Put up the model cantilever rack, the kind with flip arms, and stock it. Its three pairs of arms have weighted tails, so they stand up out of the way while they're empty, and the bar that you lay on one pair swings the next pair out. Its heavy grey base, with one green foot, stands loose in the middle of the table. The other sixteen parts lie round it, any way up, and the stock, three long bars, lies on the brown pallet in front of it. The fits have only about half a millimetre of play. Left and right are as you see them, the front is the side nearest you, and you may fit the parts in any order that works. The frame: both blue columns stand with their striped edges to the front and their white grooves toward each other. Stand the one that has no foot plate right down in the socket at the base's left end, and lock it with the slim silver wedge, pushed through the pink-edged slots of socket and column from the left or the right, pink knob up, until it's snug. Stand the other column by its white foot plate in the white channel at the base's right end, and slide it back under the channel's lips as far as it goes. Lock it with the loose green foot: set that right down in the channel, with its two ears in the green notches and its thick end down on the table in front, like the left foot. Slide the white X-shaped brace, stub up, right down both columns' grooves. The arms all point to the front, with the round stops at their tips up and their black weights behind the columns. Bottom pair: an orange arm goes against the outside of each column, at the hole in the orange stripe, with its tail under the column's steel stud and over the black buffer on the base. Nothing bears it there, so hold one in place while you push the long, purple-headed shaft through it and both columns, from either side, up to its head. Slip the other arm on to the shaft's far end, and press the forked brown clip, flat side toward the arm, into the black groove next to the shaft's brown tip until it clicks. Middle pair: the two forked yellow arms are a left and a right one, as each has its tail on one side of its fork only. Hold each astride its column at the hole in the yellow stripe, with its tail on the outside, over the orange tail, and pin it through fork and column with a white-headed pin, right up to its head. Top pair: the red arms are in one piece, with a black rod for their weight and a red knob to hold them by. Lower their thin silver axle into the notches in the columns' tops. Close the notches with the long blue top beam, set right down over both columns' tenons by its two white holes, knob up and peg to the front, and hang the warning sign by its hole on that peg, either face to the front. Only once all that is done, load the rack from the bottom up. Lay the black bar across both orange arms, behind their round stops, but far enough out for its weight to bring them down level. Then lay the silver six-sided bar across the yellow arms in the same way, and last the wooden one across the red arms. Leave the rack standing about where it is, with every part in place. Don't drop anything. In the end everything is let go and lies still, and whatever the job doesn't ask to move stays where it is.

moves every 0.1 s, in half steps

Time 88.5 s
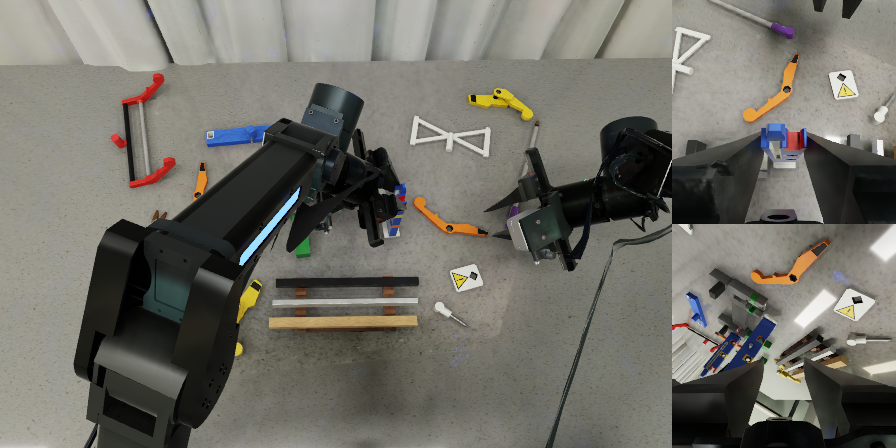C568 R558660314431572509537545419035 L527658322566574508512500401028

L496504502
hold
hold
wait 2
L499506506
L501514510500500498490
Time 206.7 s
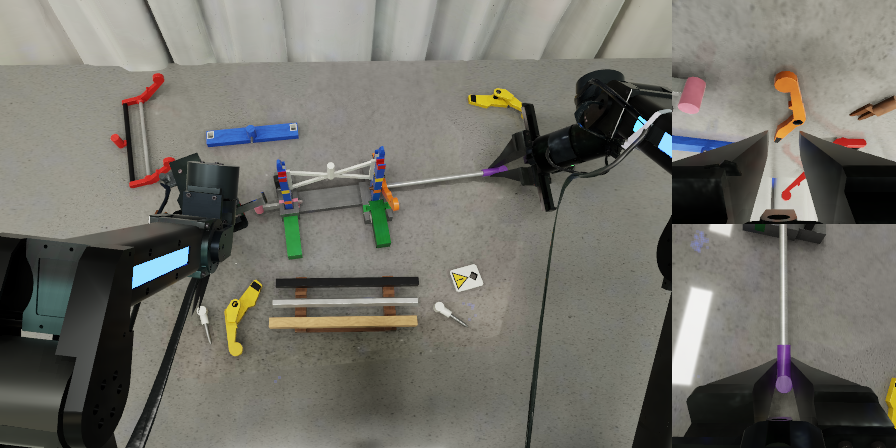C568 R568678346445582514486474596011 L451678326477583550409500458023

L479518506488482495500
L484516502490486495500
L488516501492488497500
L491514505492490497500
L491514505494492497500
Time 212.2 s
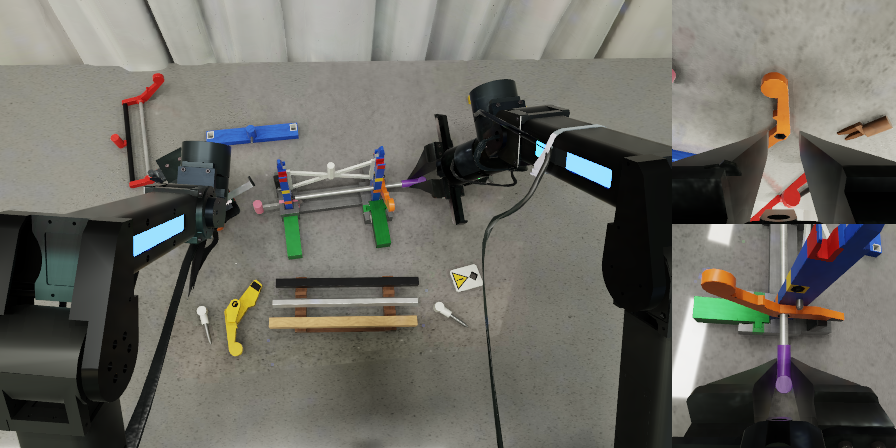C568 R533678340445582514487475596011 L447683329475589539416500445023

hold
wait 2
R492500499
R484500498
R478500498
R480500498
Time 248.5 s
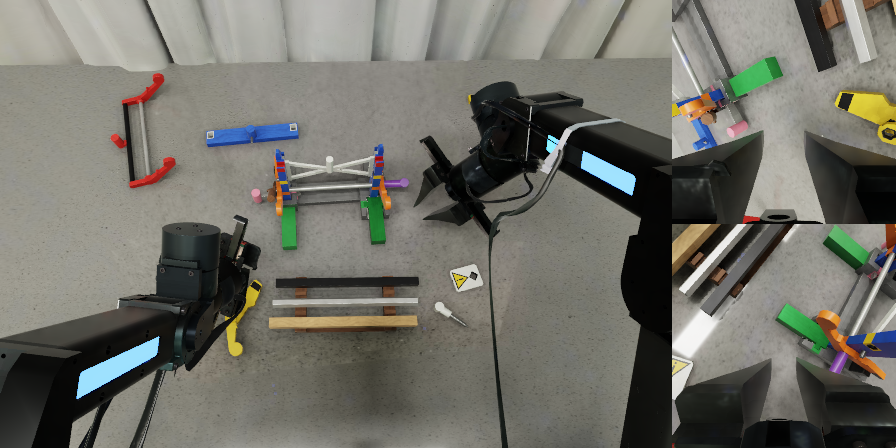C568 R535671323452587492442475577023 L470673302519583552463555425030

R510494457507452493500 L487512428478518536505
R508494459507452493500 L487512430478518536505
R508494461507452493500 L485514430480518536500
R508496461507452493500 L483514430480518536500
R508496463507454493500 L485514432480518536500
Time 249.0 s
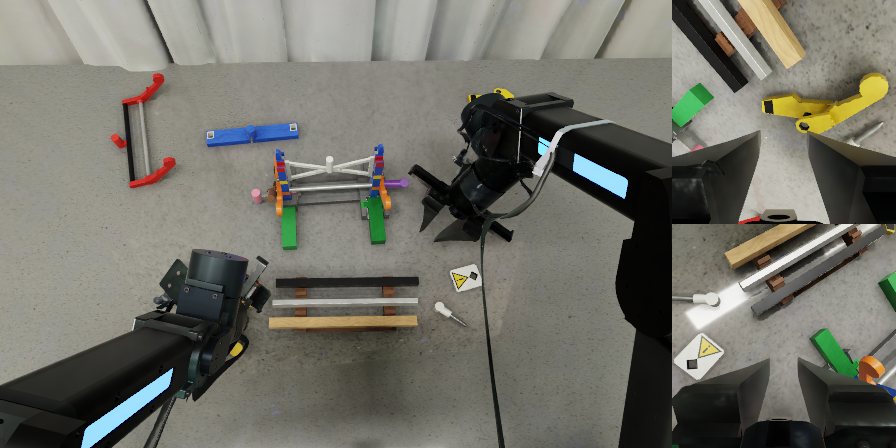C568 R538672313462590479417477551024 L467676287502593536439530426034

R507496465507454493500 L484514434480518536500
R507498465507452493505 L484518438480518536500
R507498465505452492505 L482518442483516534500
R507498467505454492500 L483522452485512527500
R507498469507454493500 L484526460488508523500
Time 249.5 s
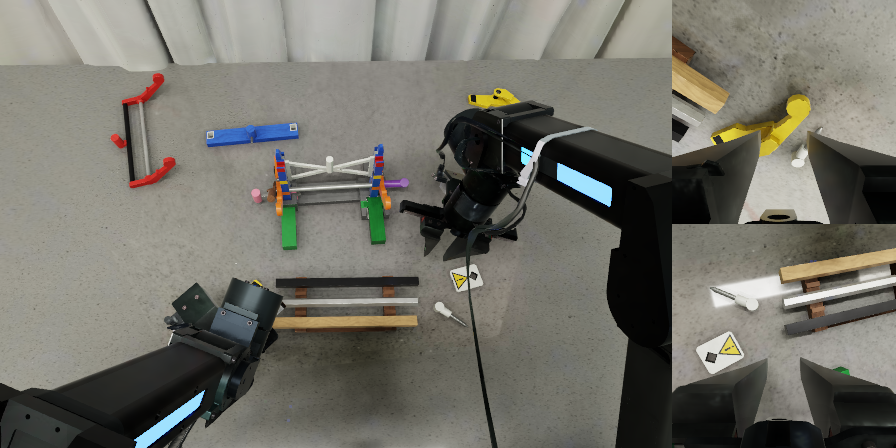C568 R540674306476593472404482521029 L465680275485596525426506433034

R507500469507454495500 L490514479495504514500
R507500471507452495500 L493502491499502506500
R507500473507454495500 L494496499
R505502474507454493500 L496496500
R502504478507454495500 L496496500
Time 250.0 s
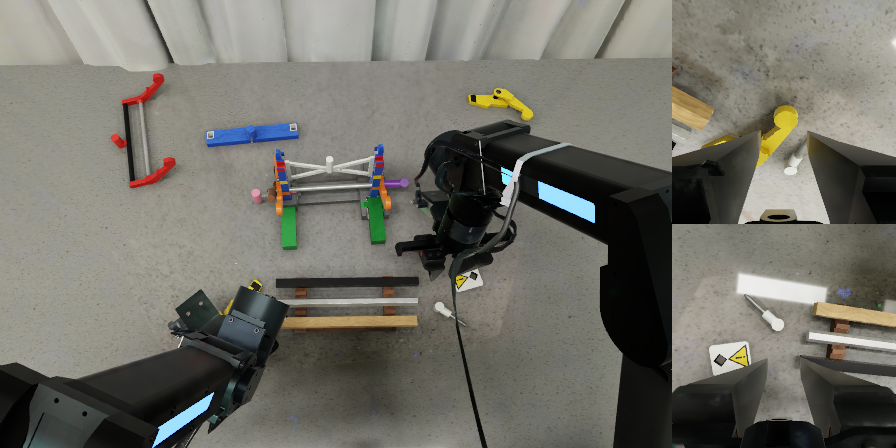C568 R542676297494595469402488482029 L464682272481595523424501435034

R502504478507454495500 L496496500
R504506480507454495500 L496496500
R502506482507454495500 L496498498
R499502492506470497500
R499502494504474498500
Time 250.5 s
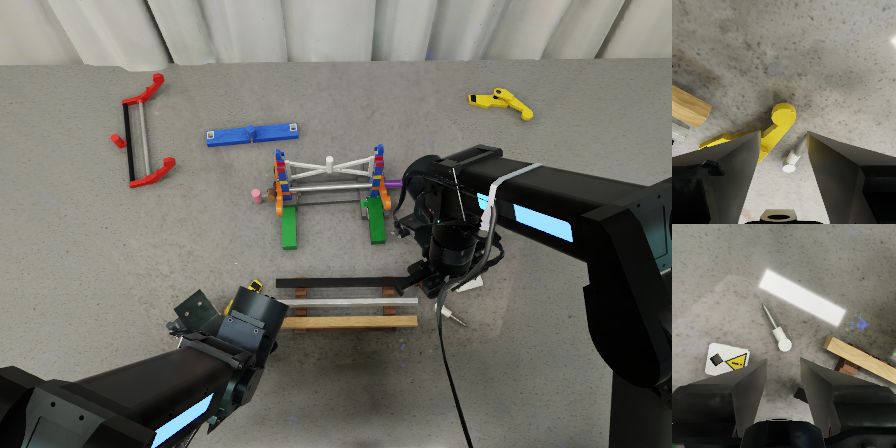C568 R543679292509596472412494453029 L464682272480595524424500435034

R499504494504474498500
R497504492504474498500
R494500497504482500500
R496500502504488500500
R496504500504488500500
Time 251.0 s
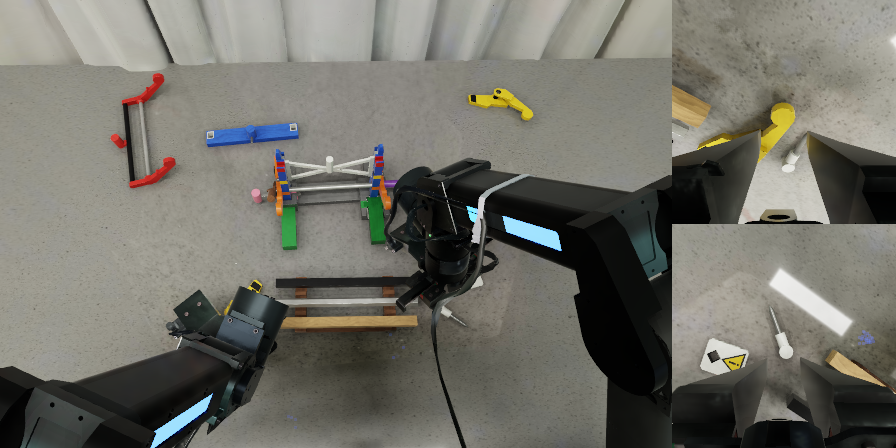C568 R544681290514596475419497441029 L464682272480595523424500435034

R494508497502486500500
R494506499502488500500
R496502502502492502500
hold
R496498500
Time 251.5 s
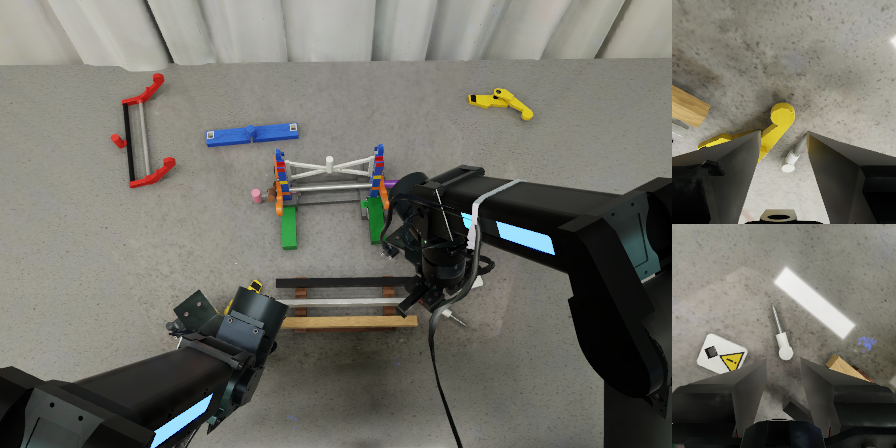C568 R544683290517596478423498436029 L464682272480595523424500434034

R496498500
R496498500
R496498500
R496498500
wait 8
R500498500
hold
hold
hold
hold
R504514496498504500500 L498514502
R505524494498508500500 L498524504
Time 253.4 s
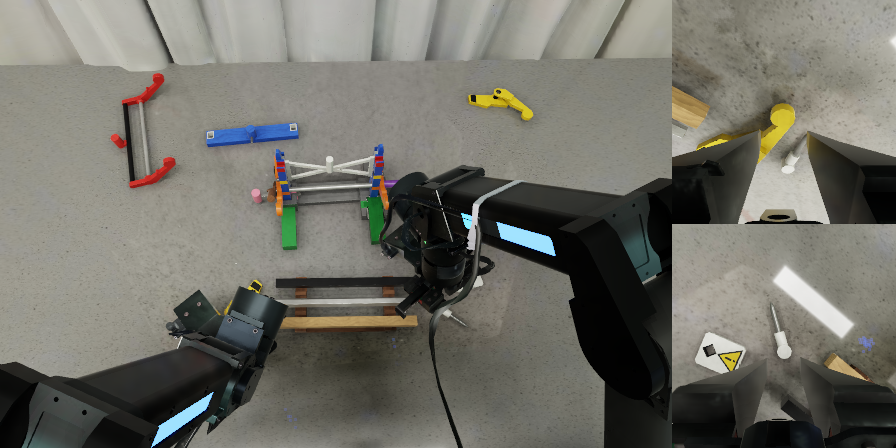C568 R543683290516596478423498436029 L464683272480595523425500434034

R504524498500508498500 L498522504
R504524498 L500518504
R504522500 L500520502
R504522498 L500520502
R504522500 L500518502
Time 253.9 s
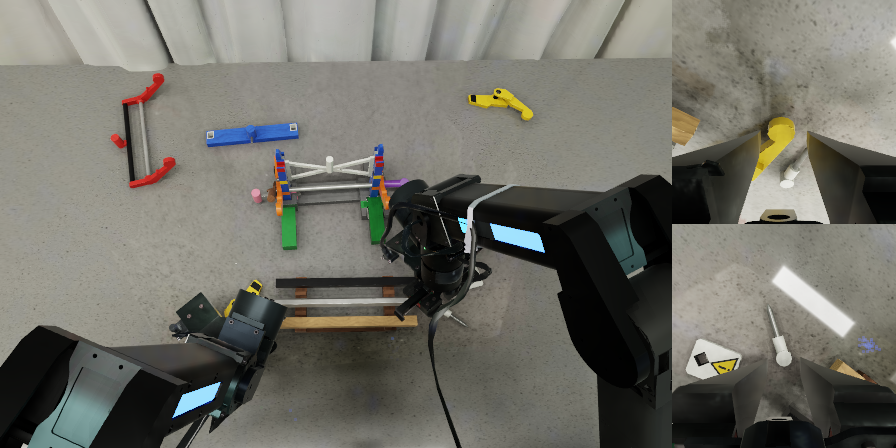C568 R544687290515596477422498438029 L463688273480595523425500434034

R504522500 L500516502
R504522498 L500518502
R504518498 L500514502
R504512500500502500471 L500508502498500500466
R504506500500502500471 L502504502498500500466
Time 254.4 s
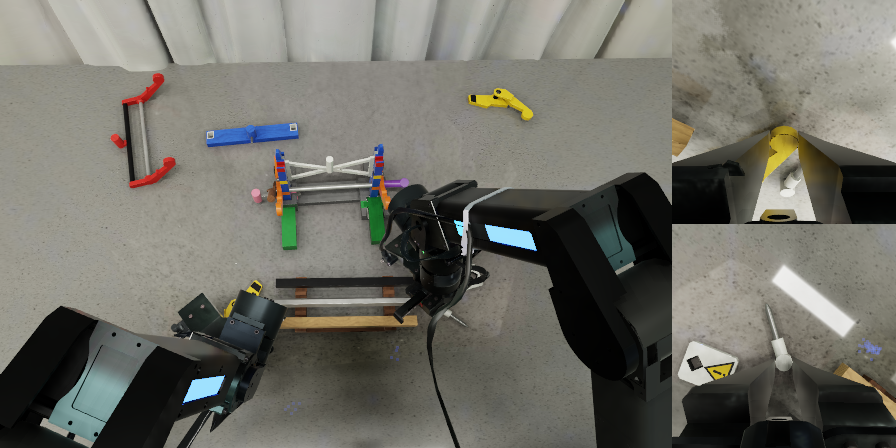C568 R544690289515596478422498438015 L463690273480595523425500434021

R504506500498500498485 L502504500498502500480
R504506500498500498486 L500504498498502500481
R504506498498500498486 L500504496498502500481
R504504498500500500486 L500504496
R502504498 L500504496
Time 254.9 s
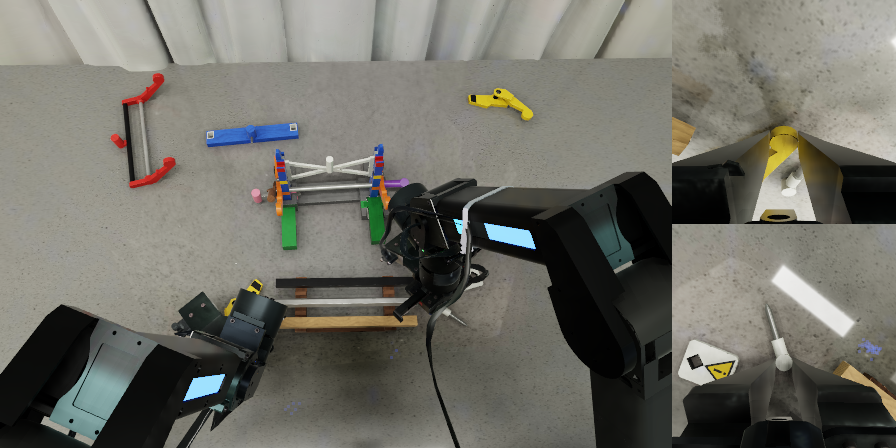C568 R543690290515596477422498438014 L463690273479595524425500434021

R502504500 L502504496
R502504500 L502502496
R502504498 L502502496
R502504498 L502502496
R502504498 L502502496
R502502498 L502502496
R502502498 L502502496
R502502498 L502502496
R502502498
R502502498
R502502498
R502502498
R502486498500504500490
R502470500
R501462506500516500490 L504482498
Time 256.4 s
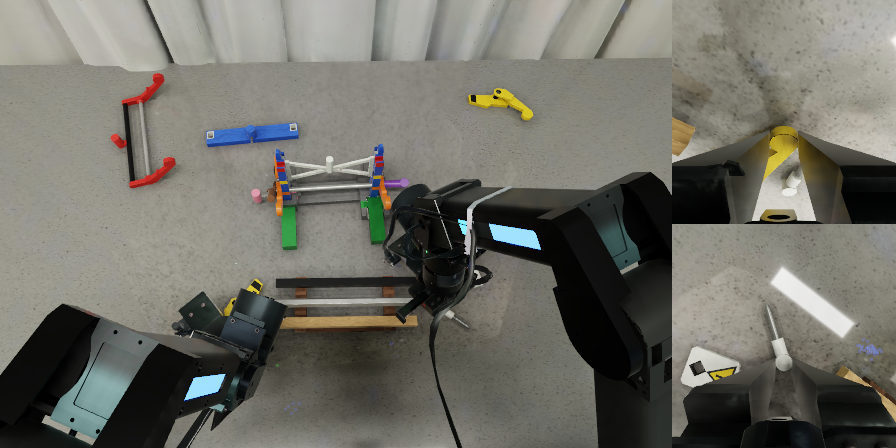C568 R545689289515596476421497439014 L463690274479595524425500434021

R499458514500526502490 L508462499
R499464514498534502490 L526444503499496494490
R499468512498534502490 L543436510499490488490
R497472510498528502490 L539446508497490488490
R499474512500530502490 L542450506494488483490
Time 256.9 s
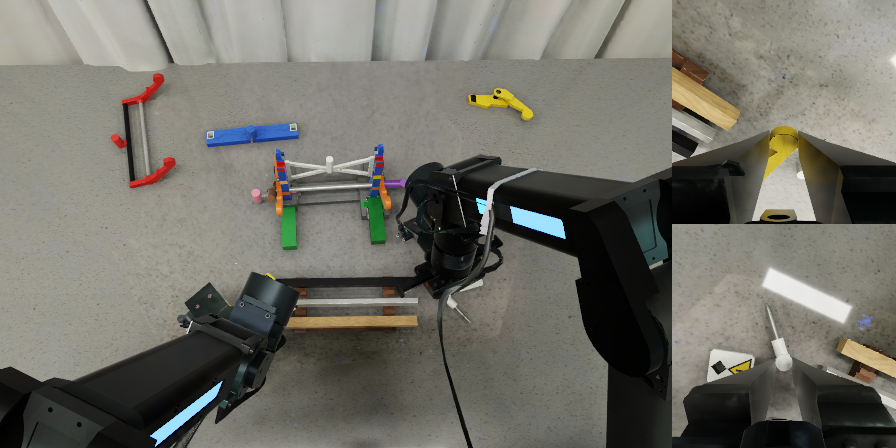C568 R545684292509596473410497457014 L469680273485597519426502432021

R498474516500532500490 L551450511492486479490
R496476516500530500490 L553452515494486477490
R496476516498532502490 L555454515492484475490
R498476516496536502490 L559452518489482473490
R499480514498528500490 L545460516492486479490
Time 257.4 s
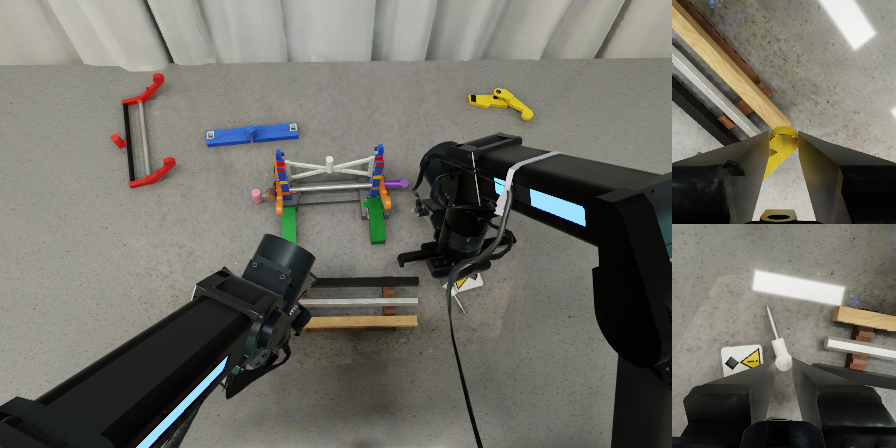C568 R545680297501596472402496483014 L483670277505599509436510424021

R499482512498530500490 L544464518492486479490
R496482518496536502490 L550462519488484475490
R499484514498528502490 L538470520494486479490
R499484514496530500490 L538470520492486479490
R496480518496536500490 L546466525486484475490
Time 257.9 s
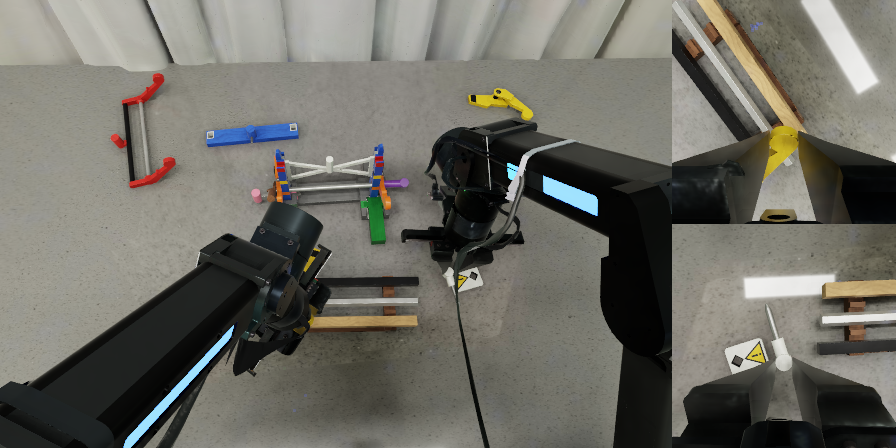C568 R545678300495596471400496504014 L492664279520598502445513418021

R497480526498544502490 L559458534487480467490
R500480524496546502490 L557458534485480466490
R497482526496546502490 L555460534485480466490
R497480528496544500490 L553462535485480466490
R495482528496544500490 L551464535485480464490
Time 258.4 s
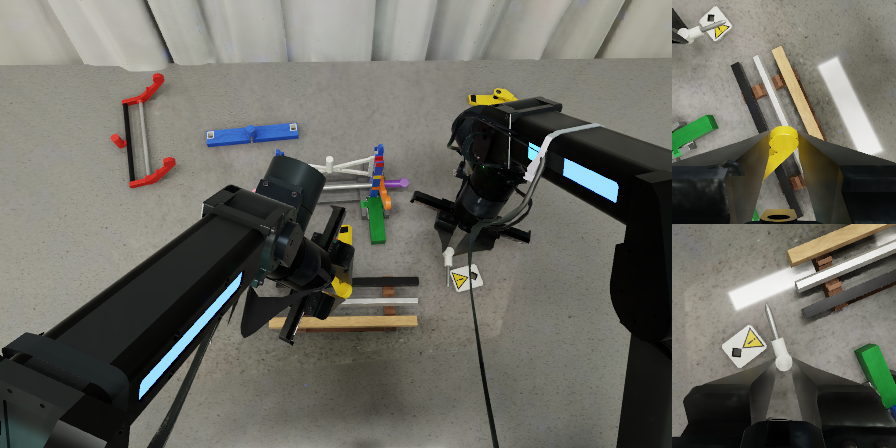C568 R546675309483595474409495541014 L507656288548588495463515408021

R495482528496544500490 L551464537483480464490
R497482528496546502490 L548462541485480464490
R497482528496546502490 L548462545485480464490
R497484530496546502490 L545464549485480464490
R495484532496546500490 L543464550485480464490
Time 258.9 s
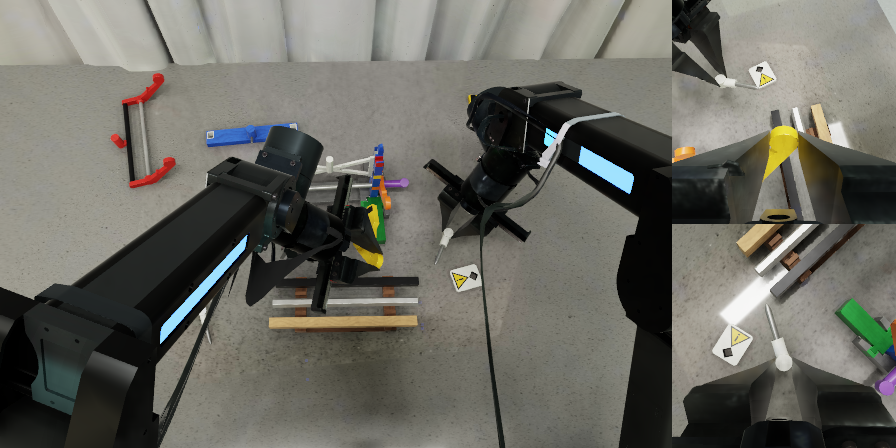C568 R545672316474594479428496570014 L518650297571570493481509402021

R495484534498546500490 L539464552487482465490
R497484536498546500490 L537464554488482463490
R496486538498546502490 L533468557486482462490
R496486538498546502490 L528468561486482462490
R495486536498544502490 L520470566487482465490
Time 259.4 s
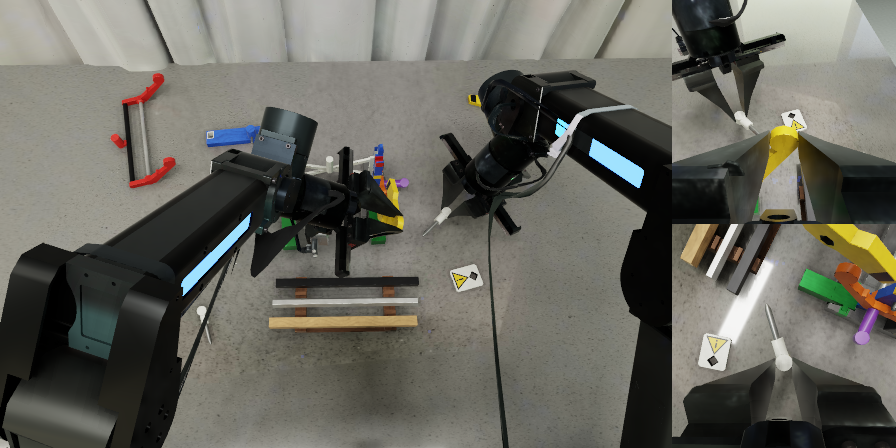C568 R545670324468594488457496590014 L525645309588548497497499400021

R494486538498544500490 L513472570487482465490
R494488540496546500490 L497484572491486471490
R494488538498544502490 L485490567494492477490
R496490524498530502490 L485492547497496486490
R493490527498532500490 L496488522499498492490
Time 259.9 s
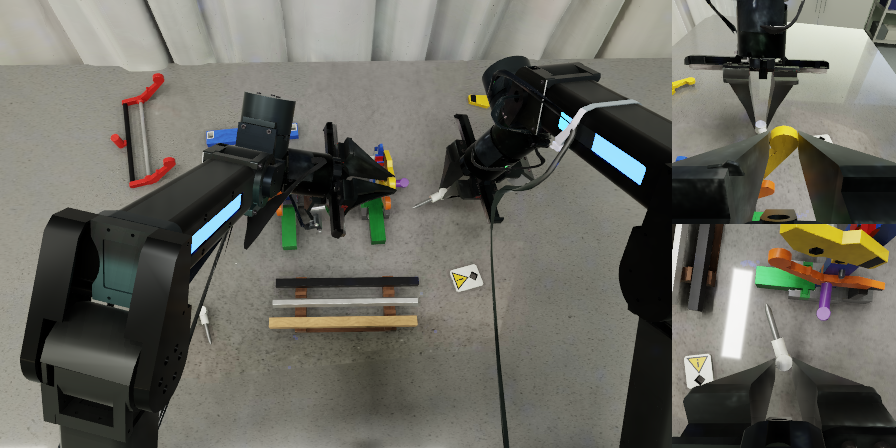C568 R544669331465594497486498599014 L523646323594533503507492401021

R493490533498536500490 L503486506
R493492525498528500490 L504486502
R492492521498524500490 L504488502
R490492521498522500490 L504488502
R490494523500522500490 L504488502
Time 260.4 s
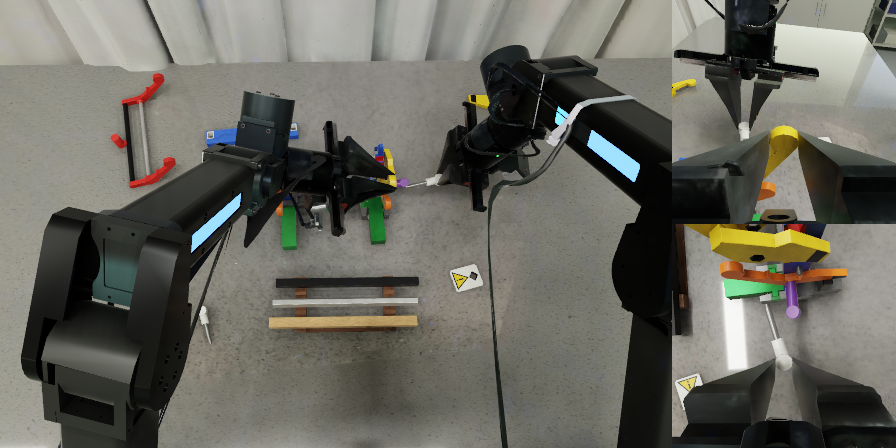C568 R543668337464593503507499600014 L523645323595532503507491401021

R492494517500518500490 L504490502
R492496515500514498490 L504492502
R490496515500512498490 L502494500
R489498513500512498490 L502496500
R489498513498512498490
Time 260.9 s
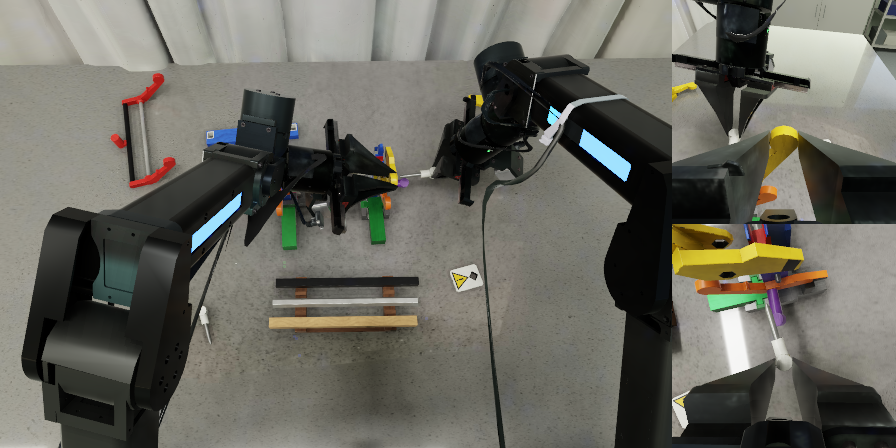C568 R541669340464593506516499599014 L523644323595532503506492401021

R493498511500508498490
R496496504
R498494502
R498494502
R498494502
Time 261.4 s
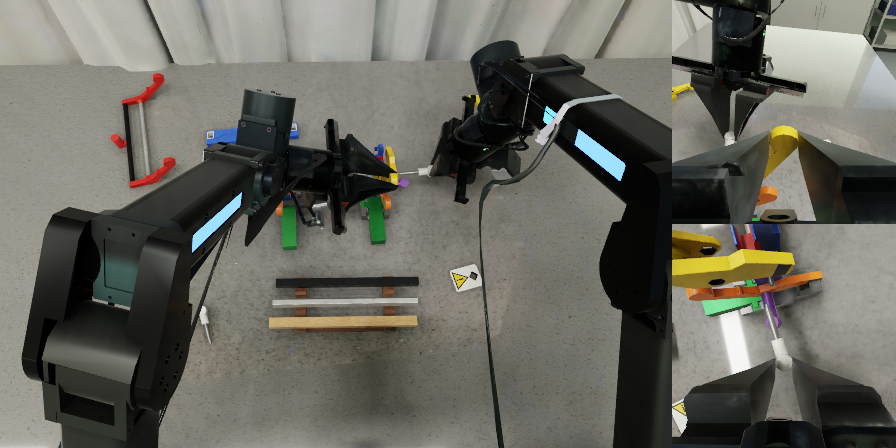C568 R541669341465593507519500598014 L523644323595532503506492401021

R498494502
R498494502
R500496500
hold
hold
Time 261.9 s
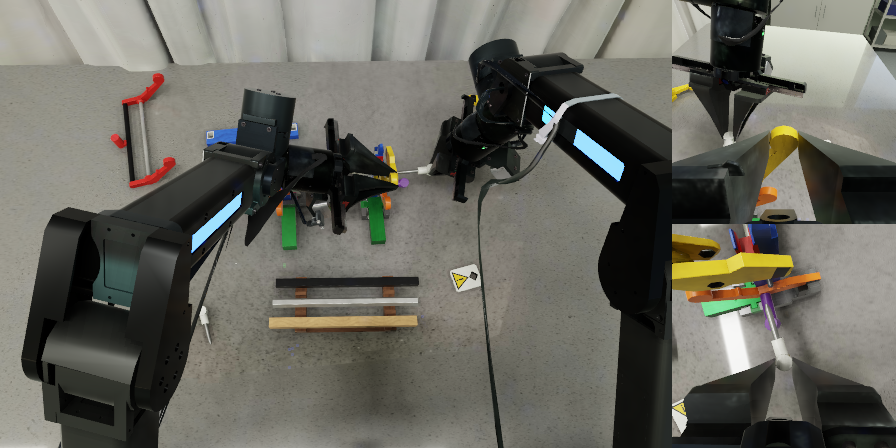C568 R540669341466594508520499598014 L523644323595532503506492401021

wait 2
R498498500 L494502499502500500490
R498500502 L490502499504500500490
R496500502 L488504501
L486508503
L487510505
R498502500500502500490 L491512507
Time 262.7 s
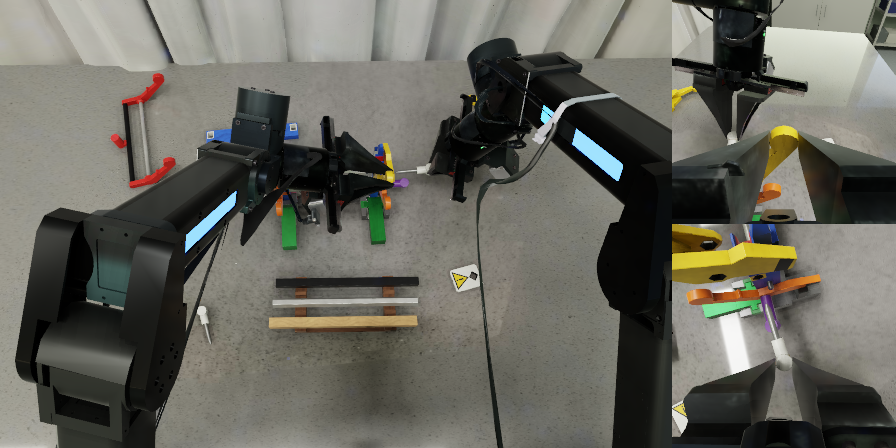C568 R540669341466594508520499598014 L522643324595531504506495400021

L495516510
R496500502 L495522508
R496498502 L495526508
R494498501502502500490 L495528508
R496498502 L495530508
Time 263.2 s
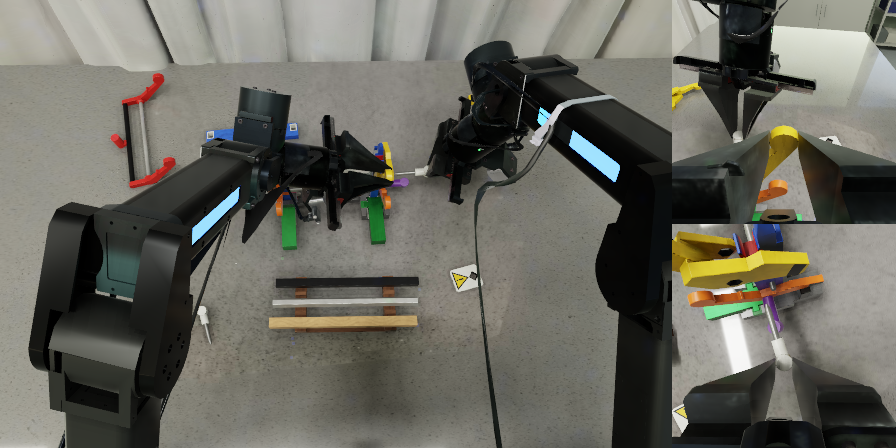C568 R539669341466594507521500598014 L522646326595531504506494400021

R496496502502504502490 L495530510
R496494502 L493528511
R494494503 L493528513
R494494503 L492526515
R494496501 L492528519504494504490
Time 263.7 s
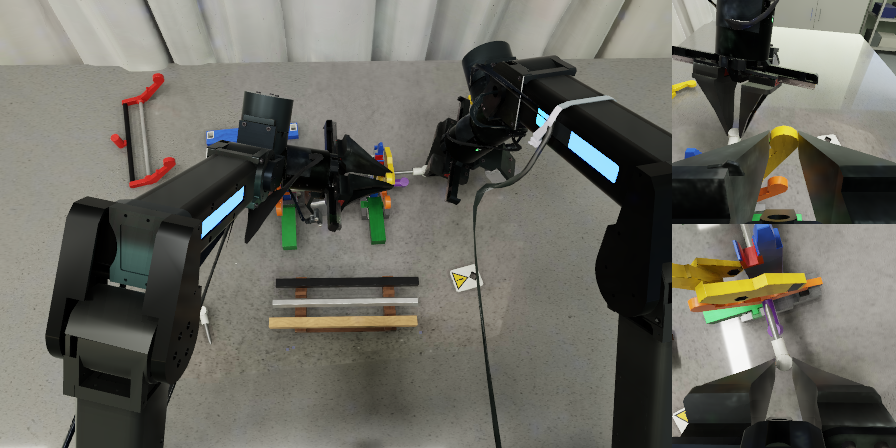C568 R539669341466594508522499598014 L522649326596529501504492400021

R494496499 L492528521504494504490
R494496501502502500490 L492528523504494504490
R494494501 L490528525505494507490
R496494502 L489530527507492507490
R498496502 L487528527507492509490
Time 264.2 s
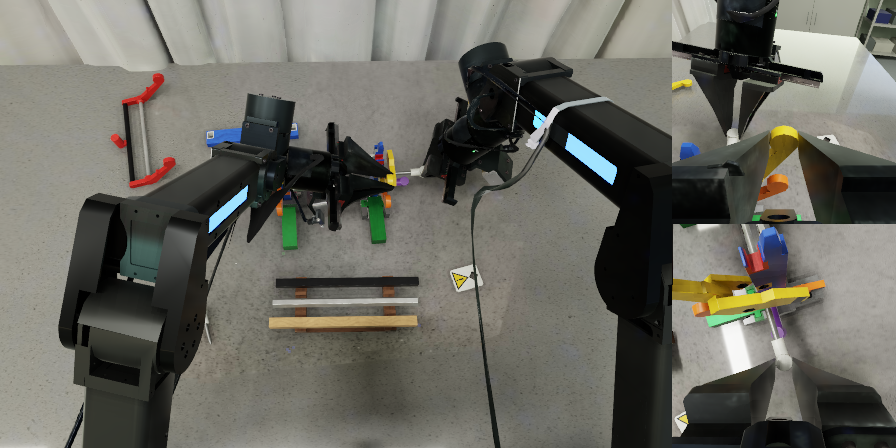C568 R538669341466594509523499597014 L523651326596527499502490401021

R500496504 L488524525507490509490
R500496502 L488520523509490509490
L488520523509490509490
L486520523509490509490
L486520523509490509490
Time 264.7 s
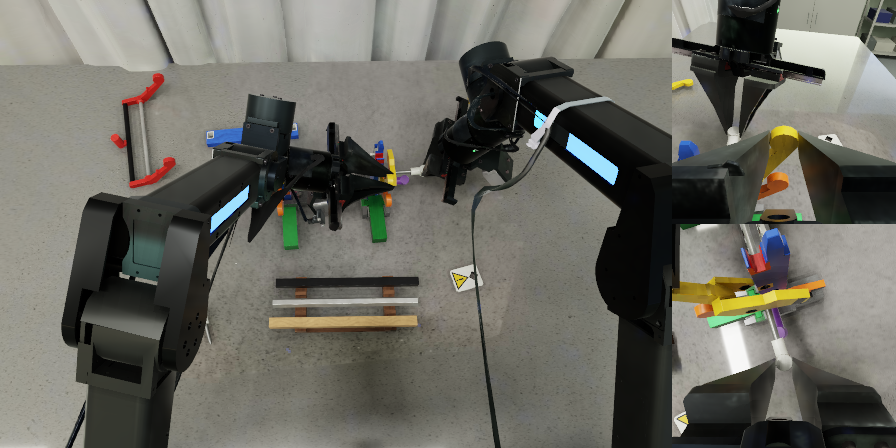C568 R538669341466594509523499597014 L523652327596528500502491400021

L488520519507492509490
L490516515505494509490
L491512511501494506490
L493508509
L493506507
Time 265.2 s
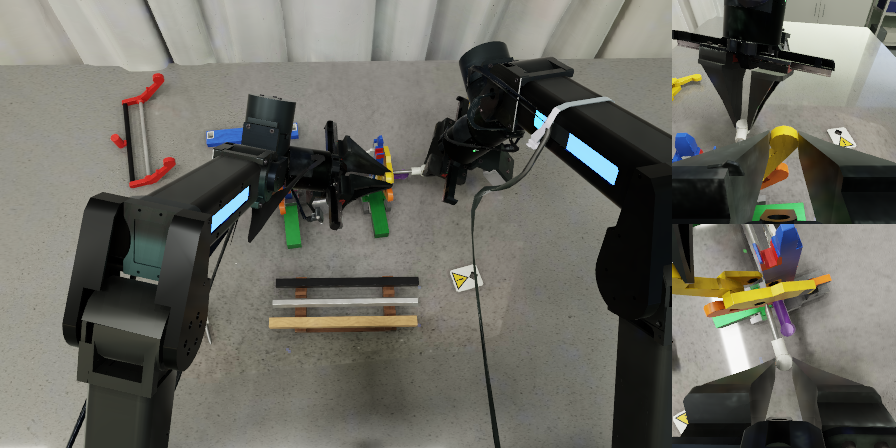C568 R538669341466594510523498597014 L522654329595531503505494400021

L496504504
hold
L505494488496506496490
L505494486495506493490
L505494486495506493490
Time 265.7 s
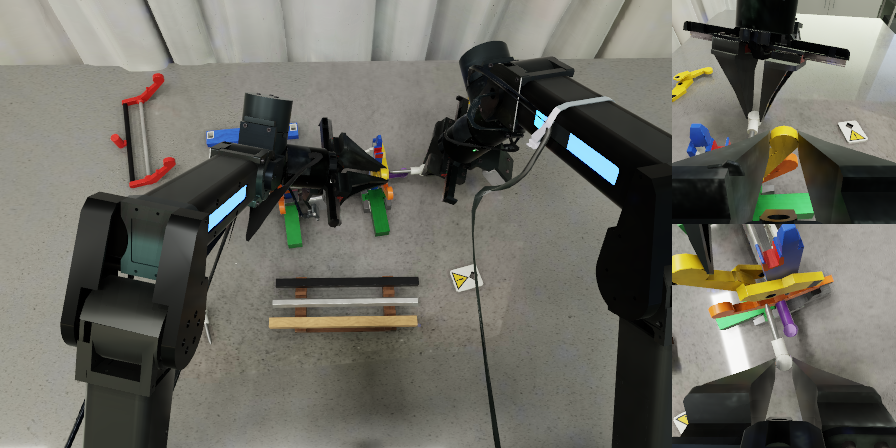C568 R538669341466593510523498597014 L521655331594533506508496400021

L505496486494506495490
L505498490496504496490
L503498492
L503498494
L502498496
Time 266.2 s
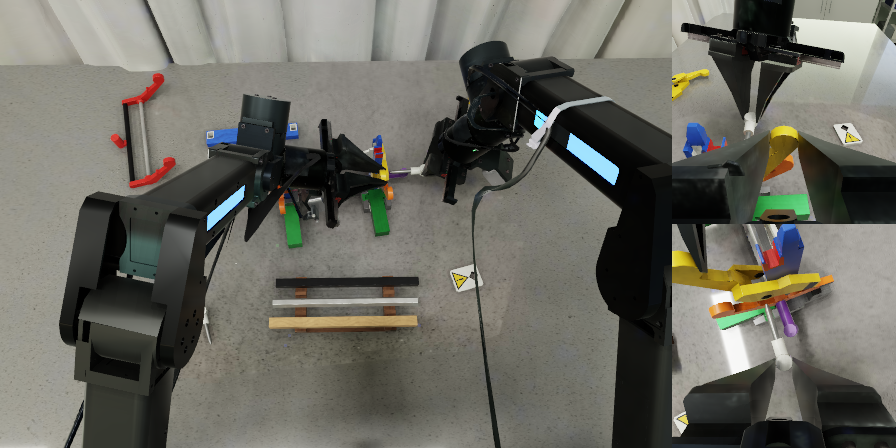C568 R538669341466593510523498597014 L521654330595532505507495400021

L504498496
L502498496
R509500509500498500490
R516500518500494500490
R517506512
R518512504496496500490
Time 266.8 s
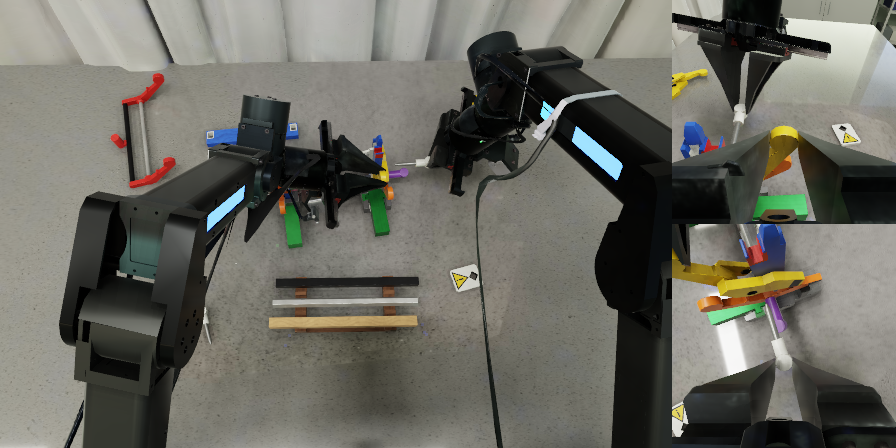C568 R540667344465593510521497598014 L521655330595531505507494400021

R513510507496494500490
R515508510498494500490
R512510503
R510510503
R510508505498496500490
